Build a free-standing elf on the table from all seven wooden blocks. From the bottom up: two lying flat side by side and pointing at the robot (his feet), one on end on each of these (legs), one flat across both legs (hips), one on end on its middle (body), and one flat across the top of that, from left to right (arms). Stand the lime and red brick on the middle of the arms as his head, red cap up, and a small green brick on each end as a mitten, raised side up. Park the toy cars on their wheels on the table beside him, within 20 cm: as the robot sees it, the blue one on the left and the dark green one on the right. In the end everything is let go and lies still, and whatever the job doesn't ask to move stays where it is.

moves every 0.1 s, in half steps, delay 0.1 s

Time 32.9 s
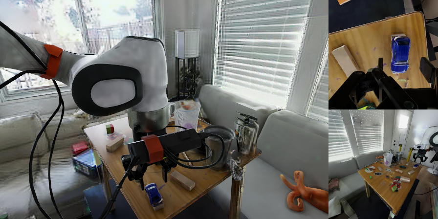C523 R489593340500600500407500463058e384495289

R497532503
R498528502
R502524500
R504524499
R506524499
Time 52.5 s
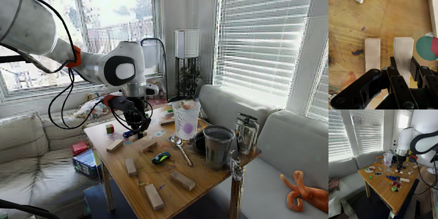C523 R470597407499600498425500566025e403492317

R509526512503504497490
R506524511503504497490
R504524509505504497490
R504524507505504495490
R503526505505504495490
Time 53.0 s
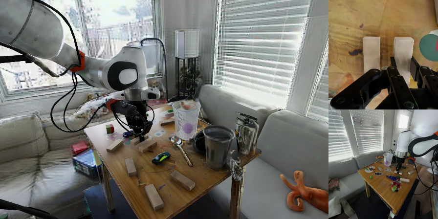C523 R471601408498600498425500566025e405492319

R501522504503504495490
R499518504503504497490
R499514504503504497490
R499510504505504497490
R499508504505504497490
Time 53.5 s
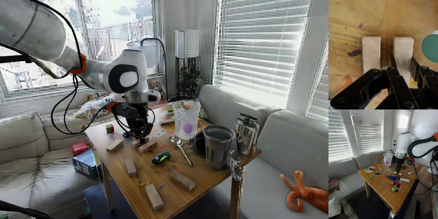C523 R471603409498600498425500567025e406492320

R499508504505504497490
R498508502
R496506501
R496502501
R496500499
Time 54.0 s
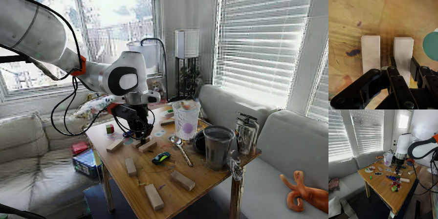C523 R472604409500600500426500568025e406492320

R496500499
R496500499
R496500499
R496500499
R496500499
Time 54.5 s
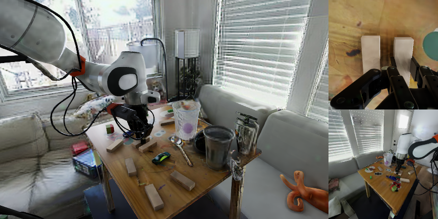C523 R471604409500600501426500568025e406492320

R496500499
R496500501
hold
R498500500498500500514
R498500500498500500508
R498500500498500500508
hold
R502496502
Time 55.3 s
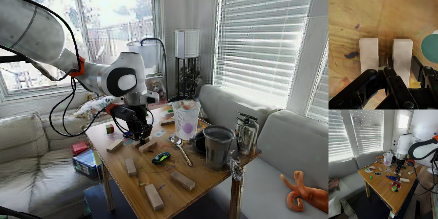C523 R471605409500600500426500568033e405492319

R504496501
R504496501
R504496501
R504496501
R504496501
R502472502
R502448500
R496434499488496511500
R487426499478492519500
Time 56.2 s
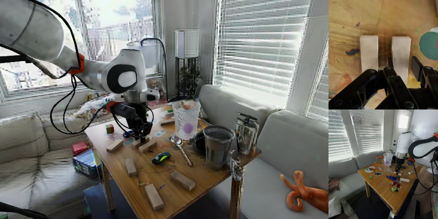C523 R471601409499600499427500568033e405492320

R474436503469488527500
R464450514466484532500
R456470524464482534500
R453484530462482535500
R451494531460482535500
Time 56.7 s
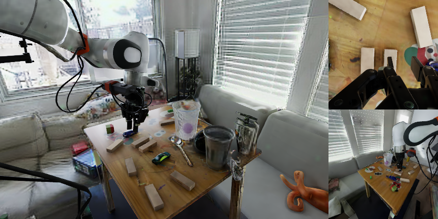C523 R463588407485597479423501564033e409493324

R451498531460482533500
R469504529471486525500
R476512523472488522500
R479518517473490518500
R478518511473490518500
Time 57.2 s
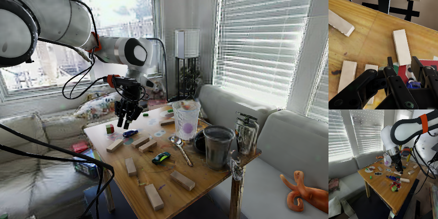C523 R454587409471586458418500557033e419499337

R486524511477492515500
R492526510480492512500
R500526508484494510500
R501526506485494507500
R501524506485494507500
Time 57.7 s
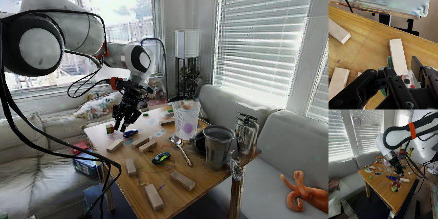C523 R450590408465576446416499554033e424504345

R501524504485494507500
R502520508489494506500
R502516510493496504500
R504512511
R504508509
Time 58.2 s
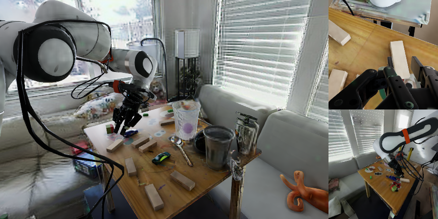C523 R450593408463571440415500552033e427508349

R504506509
R502506510
R502506508
R501506506
R500506502
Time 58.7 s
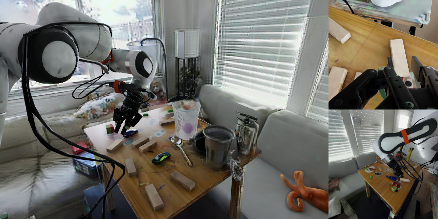C523 R450593409464571439414500551033e427509350

R502502500
hold
hold
hold
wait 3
R493512495500488500516
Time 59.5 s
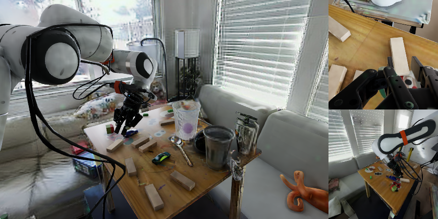C523 R450594409464570439414500551033e428509351

R488524492500478500516
R486526493500476502512
R484534491502482502500
R488536490502490502500
R494538491504494501500
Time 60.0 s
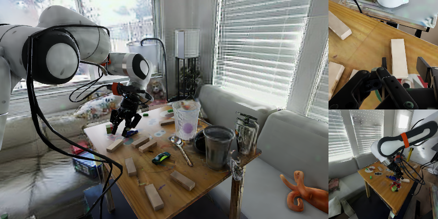C523 R449595408469569435410501544049e427509351

R496536491504496499500
R498530492506496499500
R498528492506496499500
R496528493506498501500
R496530491506498501500
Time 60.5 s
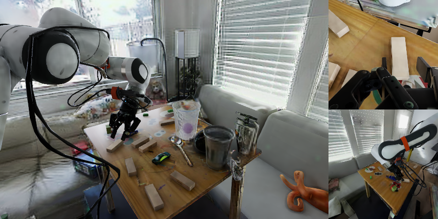C523 R448599407470569434410501543049e427509351

R498526490506498501500
R498522492506498501500
R501516494506498501500
R501512496506498499500
R501512496506498499500
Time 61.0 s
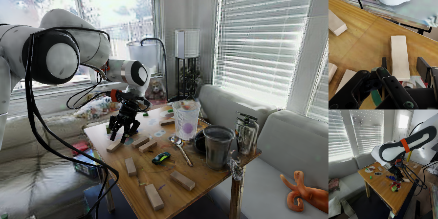C523 R447601406470569434409501543049e426509351

R501512496506498499500
R501508494
R500502492
R501498494
R501496496
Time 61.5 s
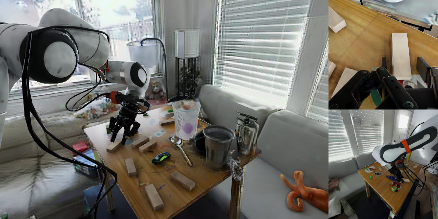C523 R447603406470570435409500542049e426509351

hold
hold
hold
R500504502
R500502502
R501502504
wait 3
R501502504500500502460
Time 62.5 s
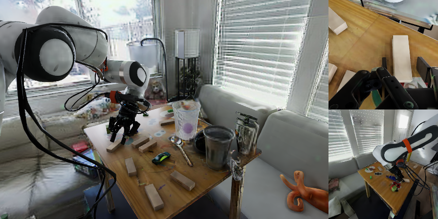C523 R447602405471571436409500542049e425508350

R501502504500500502460
R501502504500500502460
R501502504500500500466
R501502504500500500475
R501502504500500500475
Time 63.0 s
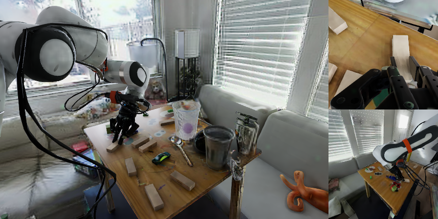C523 R447603405471571436409500541025e425508350

R501502504500500500475
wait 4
R500476502
R500452502
R502444500507514496490
R503440495517526492490
R504442489524538487490
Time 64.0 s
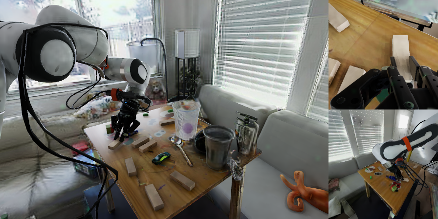C523 R449600408471573438410500543025e425507349

R505448485529544482490
R503456477530548479490
R498462472528548478490
R496468470528550476490
R496472470525550474490
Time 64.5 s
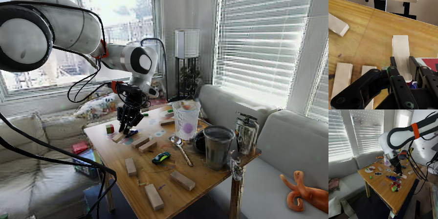C523 R454593410466585459423500563025e421500339

R496476470525550472490
R498478470524550470490
R500478469522550471490
R499480467522550469490
R501480467520550469490
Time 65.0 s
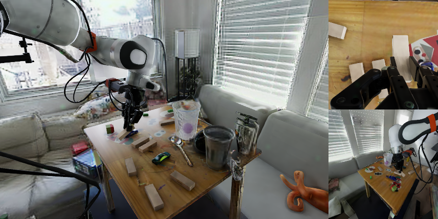C523 R459589410475595481443501582025e411494326

R501482467518550468490
R503484467516550468490
R505486468515548466490
R511486465511548465490
R513488465509548463490
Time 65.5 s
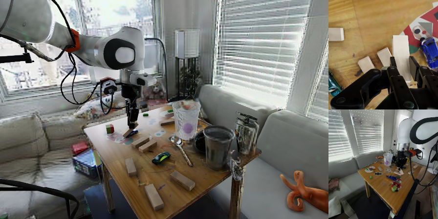C523 R464586409490600497468500595025e402491316

R513488465506548462490
R515490464504548460490
R517490464502548461490
R519490465502548461490
R519490465500548461490
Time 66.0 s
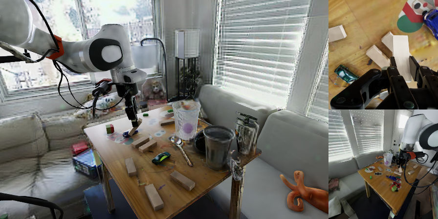C523 R469583408513599500495501600025e394491311

R522492467497548460490
R523492466496548460490
R524492468494548460490
R526494468492548463490
R528496467490548463490
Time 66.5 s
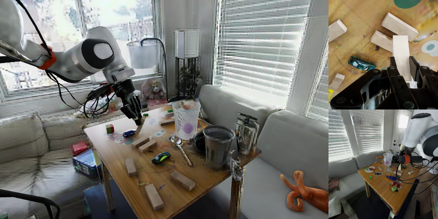C523 R474581407535593492523500597025e391491312

R526504468487548466490
R527510472483550467490
R520516477481548469490
R513518483482542473490
R508518488485536479490
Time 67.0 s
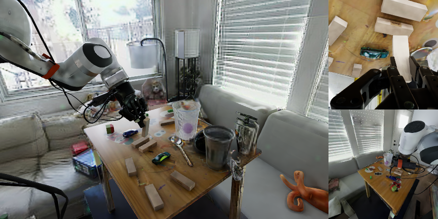C523 R478582403550583473548500588025e394492318

R506516489486534481490
R505514487486534481490
R503512487484534481490
R502510489487526486490
R500504492490518492490
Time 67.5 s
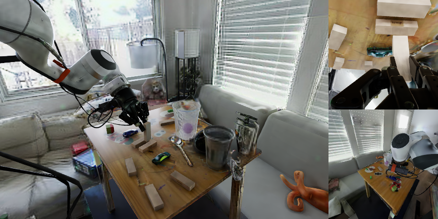C523 R479586403553574458563500578025e404493326

R498498492495510495490
R496492489495508497490
R493488487495506497490
R493488485495504495490
R493490487
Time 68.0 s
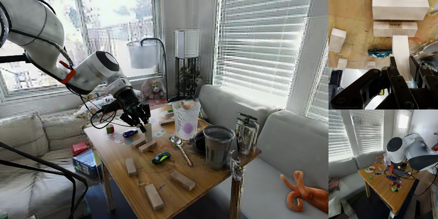C523 R480587403551572453567500574025e409494329

R496496491
R498498492
R501498494
R501498494
R501500496
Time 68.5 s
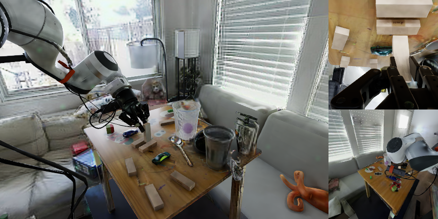C523 R479586402552571452568500574025e408494329

R501500496
R501500496
R501500496
R501500496
hold
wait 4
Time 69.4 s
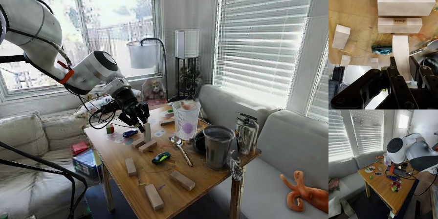C523 R479586401552570451568500573025e408494329

hold
R500508502
R499514504
R499520504
R499524504
R499524506
R502520508
R502516510
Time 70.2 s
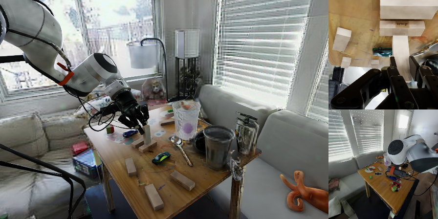C523 R479588400553570451568500574024e408494329

R502512510
R502512510
R502512510
R502510510
R502508508
R501502506
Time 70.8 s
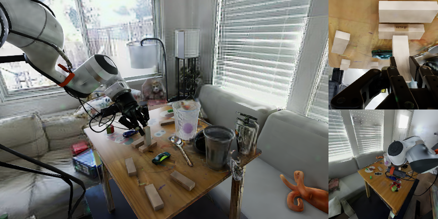C523 R479590401553570452567500574024e408494329

R499498506
R499498504
R499498504
R499498504
hold
hold
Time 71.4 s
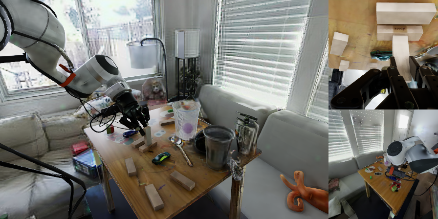C523 R479590402552570452567500574024e409495330

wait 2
R497498497
R497498497
R499498496
R499498496500502500524
R499498496500502500524
R497498497500502500524
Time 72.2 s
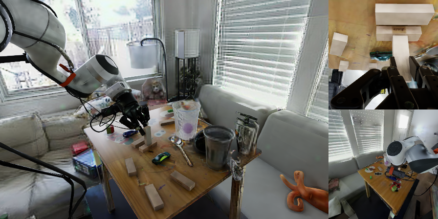C523 R479590402552571452567500574029e409495330

R497498497500500500516
R497498497500500500506
R497498497
R497498497
R497498497
R497498497
R497498497
R497498497
hold
R491490504
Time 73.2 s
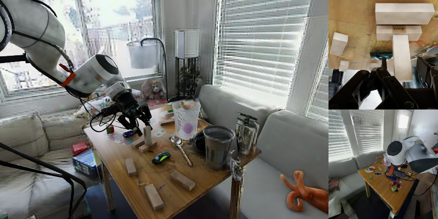C523 R479590402552571452568500574049e409495330

R484482512
R481458516
R482438520
R511434502511504512500
R539440481520506524500
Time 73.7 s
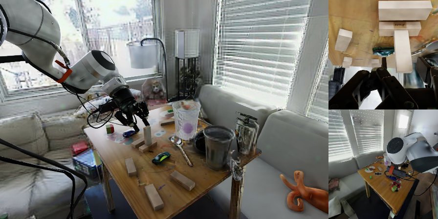C523 R476585403552571452568499573049e407494329

R547458473520506524500
R565470461526506527500
R570482454531506530500
R556492464528502525500
R555496449530504524500
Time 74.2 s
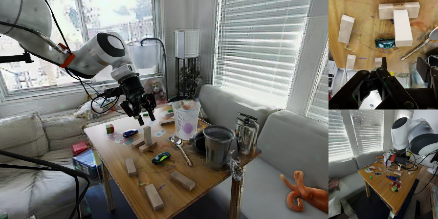C523 R483577397536584460574501568049e402492323

R546502439532504524500
R533506446527502519500
R533508434529504520500
R529512424531506522500
R523514436526504517500
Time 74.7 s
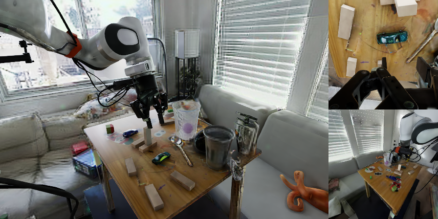C523 R490575387519595474577502564049e397491317

R523516426528506518500
R518520421533506520500
R513520436528504516500
R513522426530506516500
R510524420532508518500
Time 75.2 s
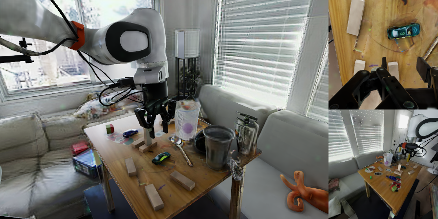C523 R492577374503600492580502560049e393491311

R508522433528506515500
R508524425530508516500
R505526419532510518500
R504526434526508515500
R502528422528508516500
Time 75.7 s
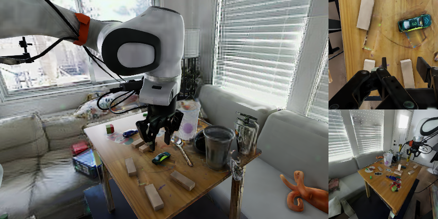C523 R493579362491599513583501555049e391491306

R497528419533510520500
R496524431526508517500
R495526421528508518500
R493528418531510520500
R494526432526508517500
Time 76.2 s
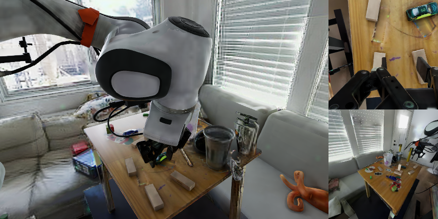C523 R493582349482593533586499551049e391492303

R495536429527508519500
R496540435526508517500
R497544439525508519500
R500538451517506515500
R500542469515504513500
